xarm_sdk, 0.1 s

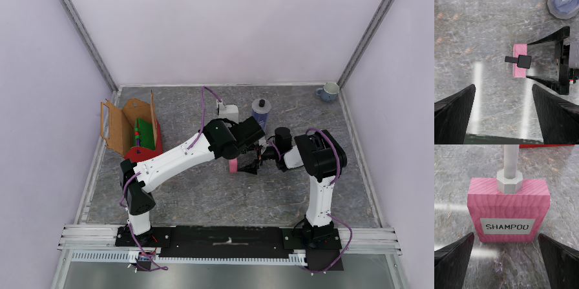R 302 -56 43, -6 99 -9, 100 6 -1, 82. L 267 2 232, 69 8 -72, 8 -100 -4, 71. Camera -153 -5 970, 50 4 -87, 2 -100 -4
right.set_servo_cartesian([301.6, -56.2, 43.4, -170.6, -84.9, 84.3])
right.set_gripper_position(811)
left.set_servo_cartesian([266.9, 1.8, 232.2, -177.0, -43.8, 2.6])
left.set_gripper_position(701)

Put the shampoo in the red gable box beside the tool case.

right.set_servo_cartesian([302.6, -53.9, 42.6, -170.6, -84.7, 84.0])
right.set_gripper_position(822)
left.set_servo_cartesian([279.1, -15.8, 227.0, -178.5, -44.5, 3.1])
left.set_gripper_position(703)
